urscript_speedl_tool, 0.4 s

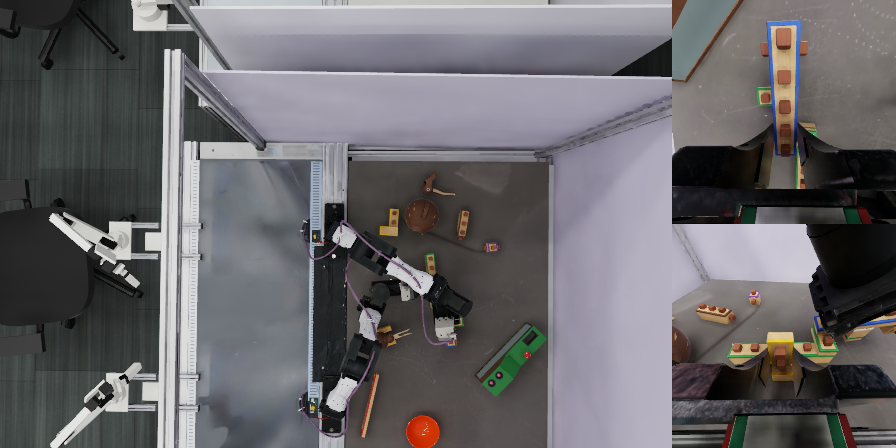R 264 1946 -162, 99 0 11, 11 1 -99, 31. L 331 1938 -260, 24 75 -62, -97 20 -13, 31. Camera 2009, -3 100 2, 100 3 0

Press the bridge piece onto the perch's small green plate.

speedl(in_tool([0.003, -0.009, -0.004, 0.03, 0.01, 0.02]), a=5) # right
rq_move(255) # right
speedl(in_tool([-0.002, -0.005, 0.010, -0.09, -0.07, -0.04]), a=5) # left
rq_move(255) # left
